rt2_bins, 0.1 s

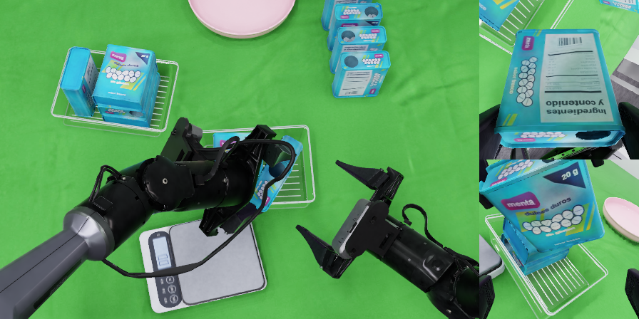R 279 -111 147, 70 61 -37, 71 -59 38, 99. L 297 -34 186, 26 -66 -71, 54 -51 67, 81. Camera 12 29 948, 38 -3 -92, -8 -100 0

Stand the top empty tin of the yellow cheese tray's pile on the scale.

0 129 128 128 128 128 128 0 121 139 124 136 152 134 65
